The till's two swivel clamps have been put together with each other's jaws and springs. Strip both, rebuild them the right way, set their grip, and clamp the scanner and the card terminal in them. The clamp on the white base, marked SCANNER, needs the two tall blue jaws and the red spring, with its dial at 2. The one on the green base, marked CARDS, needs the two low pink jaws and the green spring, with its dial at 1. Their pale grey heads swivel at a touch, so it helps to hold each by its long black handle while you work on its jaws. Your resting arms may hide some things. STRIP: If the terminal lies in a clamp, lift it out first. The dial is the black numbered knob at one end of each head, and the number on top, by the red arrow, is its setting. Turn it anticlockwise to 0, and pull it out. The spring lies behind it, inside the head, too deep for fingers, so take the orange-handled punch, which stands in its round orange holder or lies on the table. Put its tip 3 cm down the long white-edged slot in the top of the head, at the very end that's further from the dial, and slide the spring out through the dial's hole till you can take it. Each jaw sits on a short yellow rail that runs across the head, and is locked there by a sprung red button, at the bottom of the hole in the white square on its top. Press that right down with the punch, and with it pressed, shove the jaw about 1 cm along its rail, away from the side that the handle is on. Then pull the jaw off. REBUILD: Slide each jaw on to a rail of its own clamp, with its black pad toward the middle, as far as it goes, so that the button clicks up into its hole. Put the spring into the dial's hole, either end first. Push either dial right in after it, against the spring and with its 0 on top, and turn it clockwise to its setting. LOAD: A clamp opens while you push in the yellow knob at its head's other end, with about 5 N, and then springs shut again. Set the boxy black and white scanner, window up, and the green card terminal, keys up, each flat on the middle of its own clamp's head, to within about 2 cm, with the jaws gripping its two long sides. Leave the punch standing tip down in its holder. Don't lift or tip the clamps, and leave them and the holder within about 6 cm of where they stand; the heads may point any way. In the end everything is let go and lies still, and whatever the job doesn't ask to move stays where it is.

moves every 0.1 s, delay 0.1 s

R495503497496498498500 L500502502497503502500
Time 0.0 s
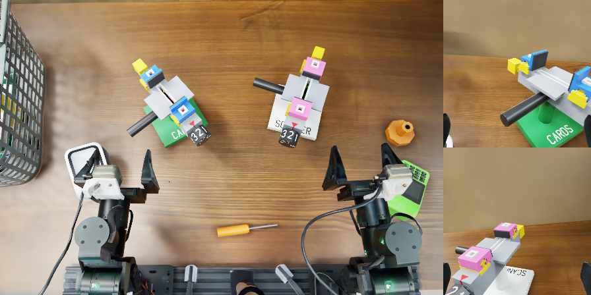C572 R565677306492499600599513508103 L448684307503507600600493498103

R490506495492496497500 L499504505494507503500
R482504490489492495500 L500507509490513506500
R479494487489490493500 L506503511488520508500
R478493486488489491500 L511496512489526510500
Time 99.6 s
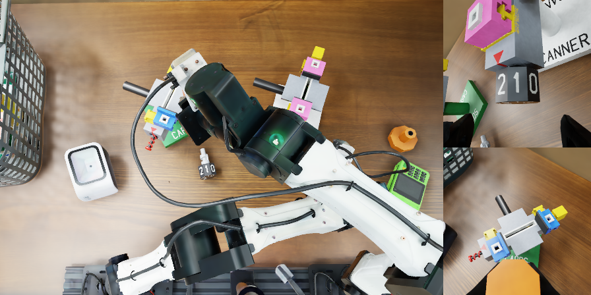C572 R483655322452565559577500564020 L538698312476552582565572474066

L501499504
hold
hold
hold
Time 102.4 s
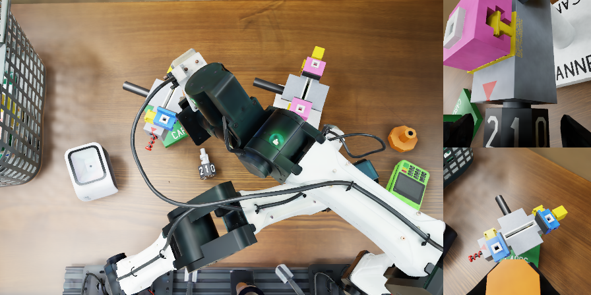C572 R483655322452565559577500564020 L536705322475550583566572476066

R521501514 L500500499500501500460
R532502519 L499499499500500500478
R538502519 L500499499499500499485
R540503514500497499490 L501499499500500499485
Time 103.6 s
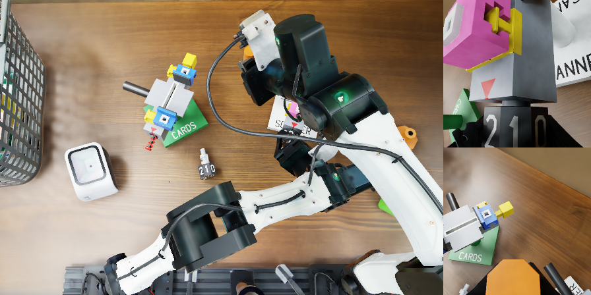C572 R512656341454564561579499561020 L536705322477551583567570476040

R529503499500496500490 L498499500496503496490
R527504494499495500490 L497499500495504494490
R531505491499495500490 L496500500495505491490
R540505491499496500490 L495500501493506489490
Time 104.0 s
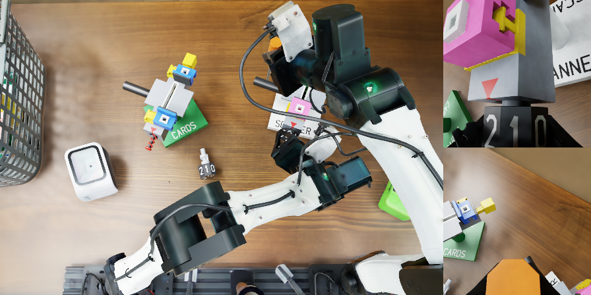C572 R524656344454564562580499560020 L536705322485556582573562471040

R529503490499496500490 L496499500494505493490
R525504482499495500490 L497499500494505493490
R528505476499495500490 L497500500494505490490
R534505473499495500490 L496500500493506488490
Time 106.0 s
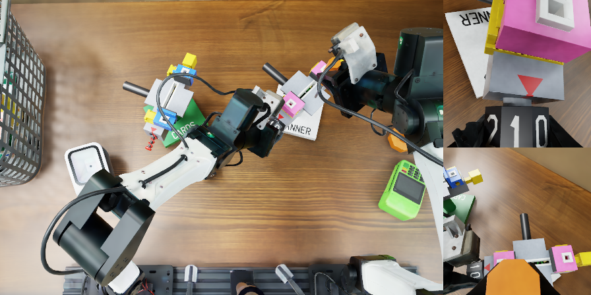C572 R545657334452564560577499563020 L529705325567567531567461437040

L497498502480509481490
L497498503480509481490
L498497504480509481490
L499498504482508483490
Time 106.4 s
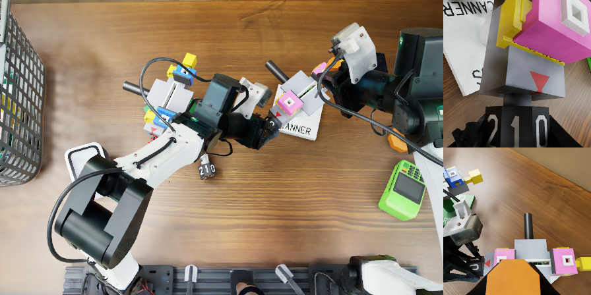C572 R545657334452564560577499563020 L526704326580559513555439443040

L503498504486508486490
L505498502491506490490
L506499503495504494490
L505499503497503496490
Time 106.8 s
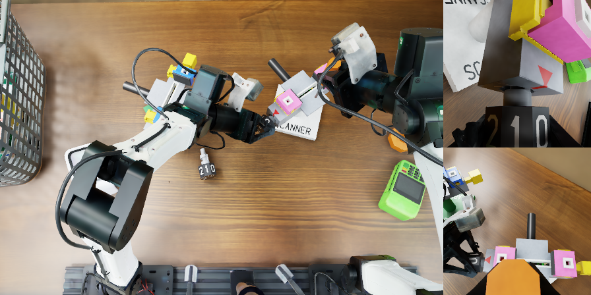C572 R545657334452564560577499563020 L526704326584554505548430446040

L505499505498502497490
L504499506498501497490
L504499507499501497490
L503499506
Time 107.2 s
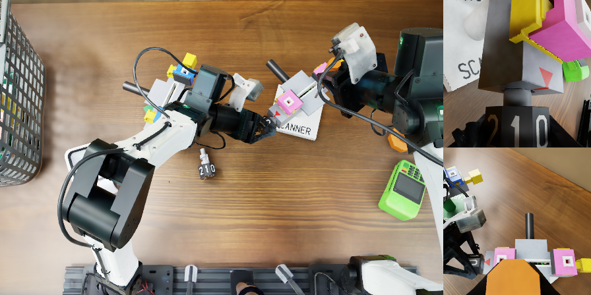C572 R545657334452564560577499563020 L527704326585552503546428447040

L502500505
L501499504
L500500503
L500500503
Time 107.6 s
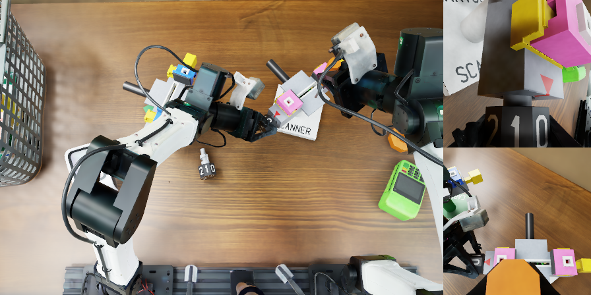C572 R545657334452564560577499563020 L527704326586551502544427448040

L500500502
L500500502
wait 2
R488503504
R478505507500501500490
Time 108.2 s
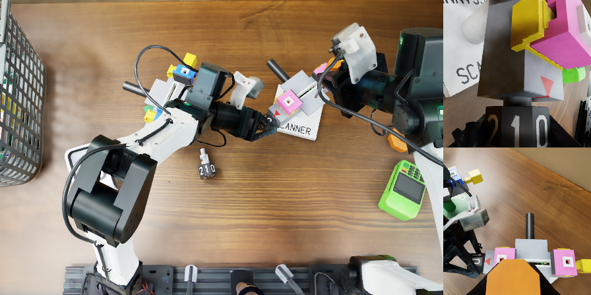C572 R545657334452564560578499563020 L527704326586551502544427448040

R478506507
R480511508498503500490
R484514510497504500490
R484515510497503500490
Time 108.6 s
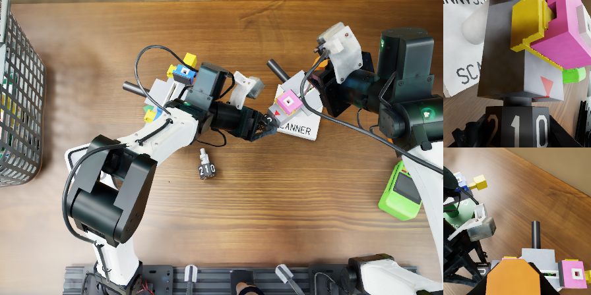C572 R538657335452563561577498564020 L528704326586551502544427447040

R486516509497503500490
R488514508498503500490
R491511507498503500490
R495512506498502500490
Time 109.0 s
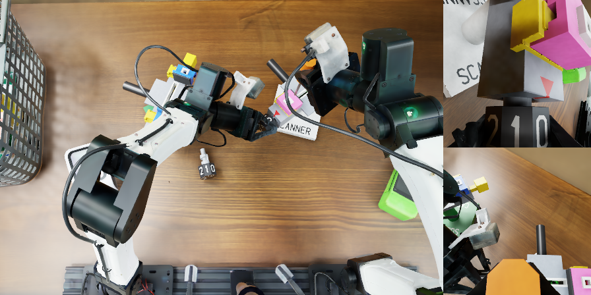C572 R535659336453563562578498562020 L527704327586551502545428447040

R496514506
R496517505
R496516505
R496514504
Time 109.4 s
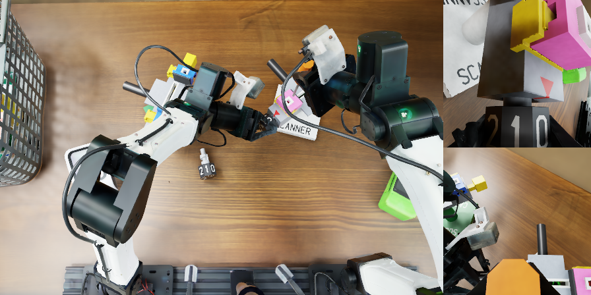C572 R535662337453563561579499562020 L527704327586551502545428447040

R496510504
R496507504
R496505504
R496505504
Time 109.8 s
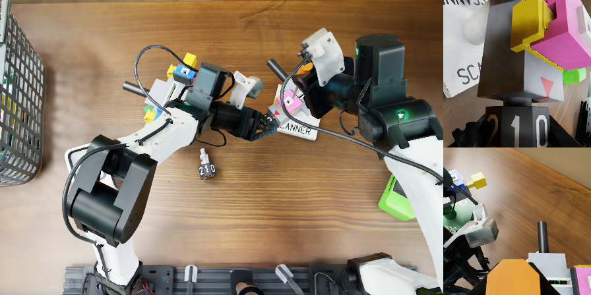C572 R535663337453563561579499562020 L527704327586551502545428447040

R497505504
R498504503
R499502502
hold
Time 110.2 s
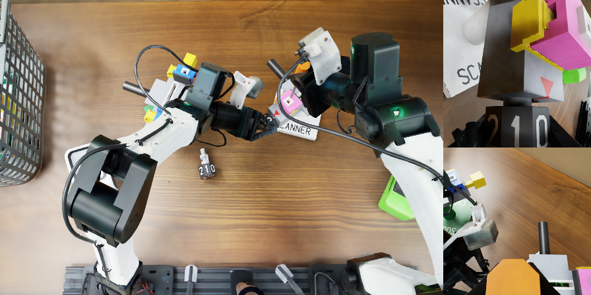C572 R534665338453564561579499561020 L527704327586551502545428447040

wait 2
R499502500
R498505499
R498506498
R499508497
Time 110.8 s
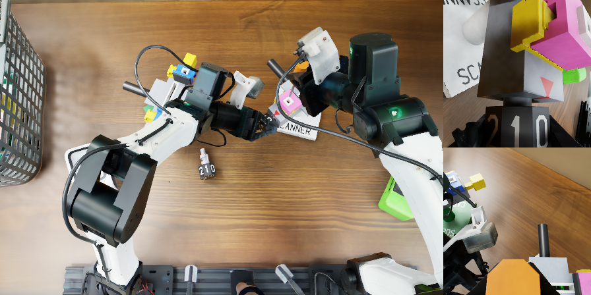C572 R533666338453564561579499562020 L527704327586551502545428447040

R499507498500501499490
R499506498
R500503498
R502500498
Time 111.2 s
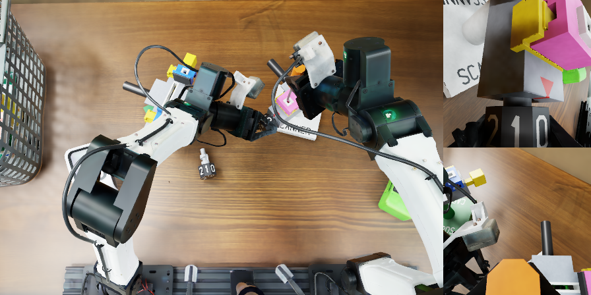C572 R533668338454564561579499561020 L527704327586551502545428447040

R502499498
R501500498
R501499498
R501498499
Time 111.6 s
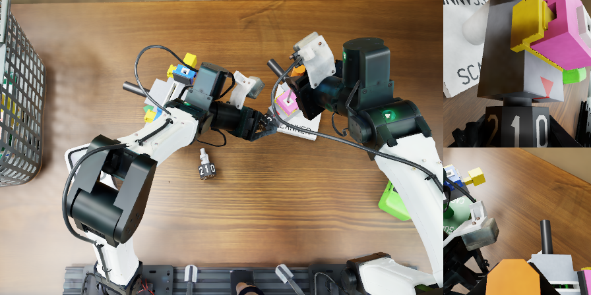C572 R533668338454565561579499561020 L527704327586551502545428447040

R501497499
R501497499
R501497499
R501497499
R500498499
hold
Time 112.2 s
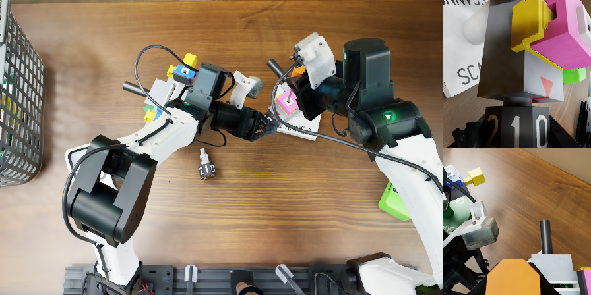C572 R533667337454564561579498561020 L527704327586551502545428447040

hold
hold
R500503500
R500505500
R500507500
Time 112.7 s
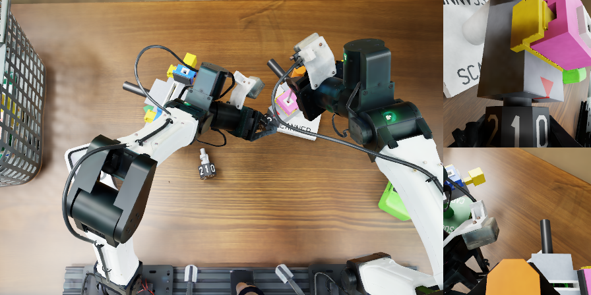C572 R533668337454564561579498561020 L527704327586551502545428447040

R500507501
R500507501
R500507500
R500505500
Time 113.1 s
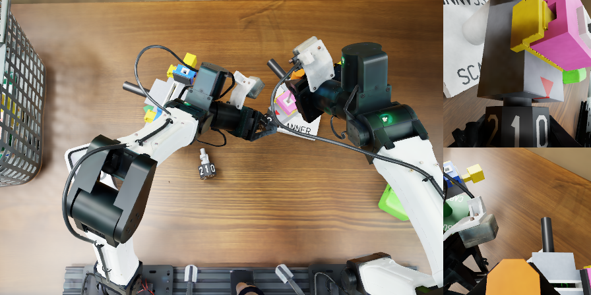C572 R533671337454564561579498561020 L527704327586551502545428447040

hold
hold
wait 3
R500505501
R500508501
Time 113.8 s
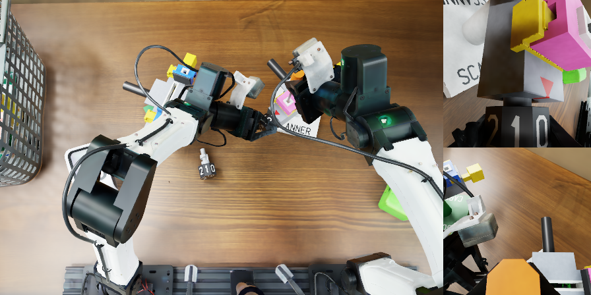C572 R533671337454564562579498561020 L527704327586551502545428447040

R500511501
R500512501
R500511501
R500511502
